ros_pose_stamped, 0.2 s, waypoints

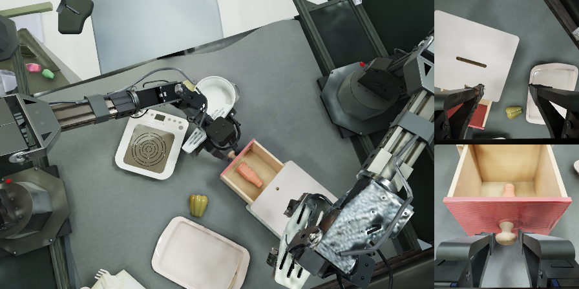R 37 66 59, 66 39 -64, 49 -87 -1, 25. L 239 99 183, 0 -1 -100, 72 -69 1, 60. Camera 150 -3 756, -21 6 -98, 33 95 -1
right_pose: {position: {x: 0.0368, y: 0.0661, z: 0.0591}, orientation: {x: -0.876, y: -0.228, z: -0.409, w: 0.115}}
right_gripper: {position: 0.0254}
left_pose: {position: {x: 0.2392, y: 0.0992, z: 0.1828}, orientation: {x: 0.919, y: 0.394, z: -0.003, w: 0.005}}
left_gripper: {position: 0.0601}

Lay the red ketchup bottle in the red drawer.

right_pose: {position: {x: 0.0704, y: 0.0843, z: 0.0583}, orientation: {x: -0.876, y: -0.228, z: -0.409, w: 0.116}}
right_gripper: {position: 0.0000}
left_pose: {position: {x: 0.2414, y: 0.0984, z: 0.1827}, orientation: {x: 0.919, y: 0.394, z: -0.003, w: 0.005}}
left_gripper: {position: 0.0605}
